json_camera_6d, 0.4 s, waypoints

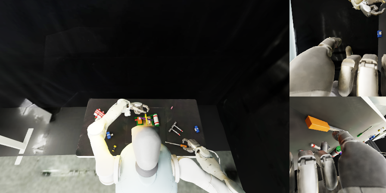R 347 432 1291, -50 34 79, -23 83 -50, 25, tips -37 -79 201, -32 -108 200, -18 -76 102, 2 -77 94, 20 -85 82. L 16 130 1223, 73 56 -39, 56 -17 81, 20, tips -45 85 194, -43 112 194, -20 77 100, 0 79 94, 18 86 83. Camera 1366, 1 -54 -84
{"right": {"position": [0.347, 0.432, 1.291], "rotation": [0.834, 0.434, 0.342, -0.228, 0.834, -0.503], "gripper": 0.025, "thumb": [-0.037, -0.079, 0.201], "index": [-0.032, -0.108, 0.200], "middle": [-0.018, -0.076, 0.102], "ring": [0.002, -0.077, 0.094], "little": [0.020, -0.085, 0.082]}, "left": {"position": [0.016, 0.130, 1.223], "rotation": [-0.389, 0.810, 0.438, 0.560, -0.169, 0.811], "gripper": 0.020, "thumb": [-0.045, 0.085, 0.194], "index": [-0.043, 0.112, 0.194], "middle": [-0.020, 0.077, 0.100], "ring": [0.000, 0.079, 0.094], "little": [0.018, 0.086, 0.083]}}

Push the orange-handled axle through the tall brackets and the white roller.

{"right": {"position": [0.352, 0.435, 1.290], "rotation": [0.861, 0.407, 0.305, -0.218, 0.837, -0.501], "gripper": 0.027, "thumb": [-0.036, -0.079, 0.201], "index": [-0.032, -0.107, 0.200], "middle": [-0.018, -0.076, 0.102], "ring": [0.002, -0.078, 0.094], "little": [0.020, -0.085, 0.082]}, "left": {"position": [0.016, 0.130, 1.223], "rotation": [-0.391, 0.809, 0.438, 0.560, -0.169, 0.811], "gripper": 0.022, "thumb": [-0.044, 0.086, 0.194], "index": [-0.043, 0.111, 0.194], "middle": [-0.021, 0.077, 0.100], "ring": [0.000, 0.079, 0.094], "little": [0.018, 0.086, 0.083]}}
